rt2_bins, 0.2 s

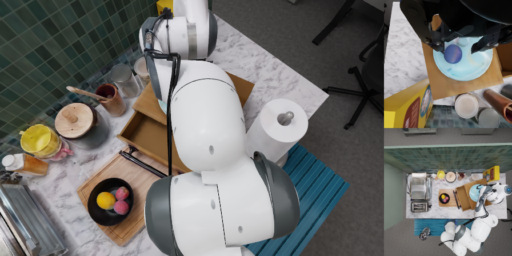R 549 -429 209, 1 -1 -100, -7 100 -1, 85. Camera 207 -92 938, 26 -24 -94, -71 -70 -1

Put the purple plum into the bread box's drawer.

0 128 128 128 128 128 128 1
